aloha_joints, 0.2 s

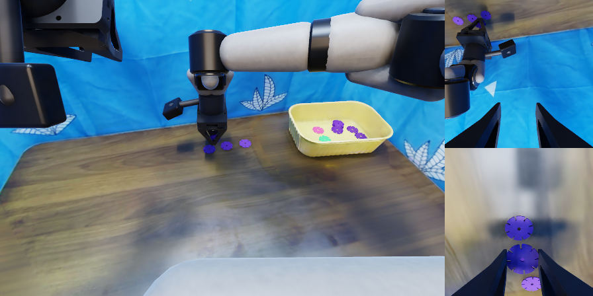R joints -81 5 -77 -84 21 66 -59, 478 78 44, 0 0 -100, 100 2 0, 30. L joints -109 103 -64 -136 -20 -55 -57, 321 196 325, 60 0 -80, 0 100 0, 33. Torso joints 431. Base. Camera 65 59 429, 70 -1 -72, -1 -100 0
[-1.897, 1.797, -1.110, -2.380, -0.352, -0.966, -0.998, 0.37, -1.420, 0.092, -1.340, -1.469, 0.370, 1.153, -1.023, 0.33, 0.431, 0.000, 0.000, 0.000]

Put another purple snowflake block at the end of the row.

[-1.897, 1.797, -1.110, -2.380, -0.352, -0.966, -0.998, 0.38, -1.394, 0.011, -1.335, -1.417, 0.363, 1.180, -1.011, 0.27, 0.431, 0.000, 0.000, 0.000]
